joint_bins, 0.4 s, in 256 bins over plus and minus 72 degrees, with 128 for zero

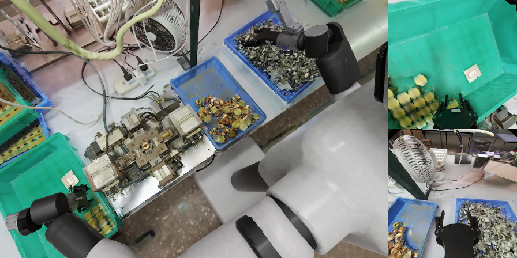R joints -9 14 3 -125 10 61 5, 466 -229 129, 80 10 -59, 14 -99 2, 70. L joints 7 56 -15 -69 -134 41 67, 313 615 -13, 19 2 -98, 95 -27 18, 36. Camera 110 279 736, 26 -17 -95, -55 -83 0

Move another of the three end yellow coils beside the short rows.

128 128 128 128 128 128 128 255 131 127 126 124 128 126 129 121
